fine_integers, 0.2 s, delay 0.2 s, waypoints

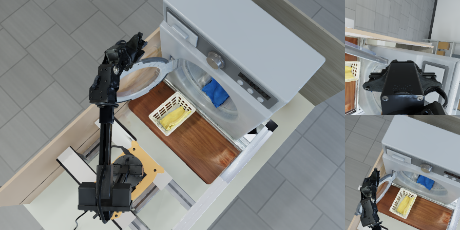R 252 167 399, 72 26 -65, 64 13 76, 17. Camera 55 -136 1061, 18 17 -97, 69 -72 0
25199,16731,39882,15338,19808,9794,1674

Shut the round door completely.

23978,18382,38909,15837,21610,9123,1075
